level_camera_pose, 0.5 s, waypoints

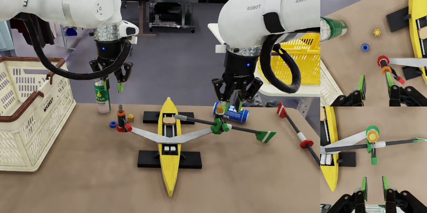R 211 390 579, 0 100 -1, 100 0 8, 33. L -148 400 703, 0 100 0, 97 0 -25, 41. Camera 585, 1 56 83, 100 -2 0
R553597395500600499600500508033 L463600426500600500597500475041

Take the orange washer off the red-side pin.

R553597395500600500600500508032 L467603419500600501597500476041
